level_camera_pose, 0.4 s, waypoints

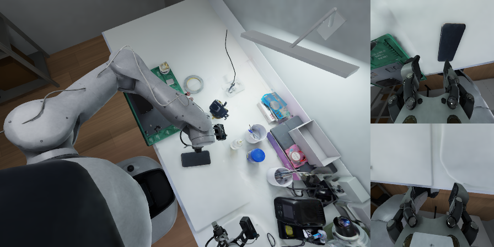R 137 810 -230, -7 99 12, 44 14 -89, 90. L 49 808 139, -1 100 -1, 17 0 -99, 53. Camera 911, 0 96 28, 100 0 0
R534703192493599512544514411090 L512702285499600499517500401053

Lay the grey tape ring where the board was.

R534702192493599512544514412090 L512688308499600500530500405044
